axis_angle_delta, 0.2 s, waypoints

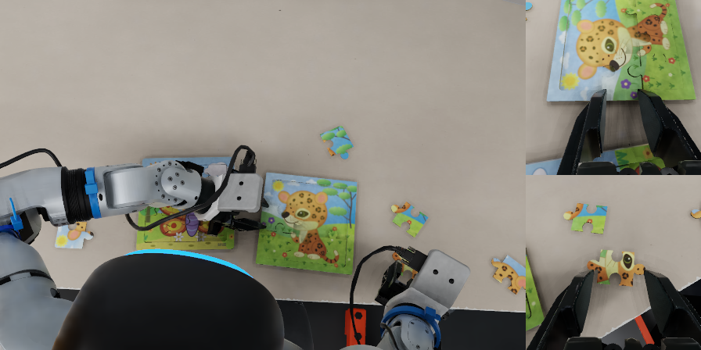R 155 -249 27, 63 -27 -73, -40 -92 0, 49. L 215 -19 14, 1 -75 -66, -100 -2 1, 29. Camera 64 -44 672, 31 4 -95, 14 -99 0

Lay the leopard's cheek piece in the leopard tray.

right position: -0.1 0.1 -0.1; rotation: 0.01 -0.12 -0.99 4.8; gripper: 4.9
left position: -0.3 0.7 -0.9; rotation: 0.80 0.57 0.20 2.5; gripper: 3.0
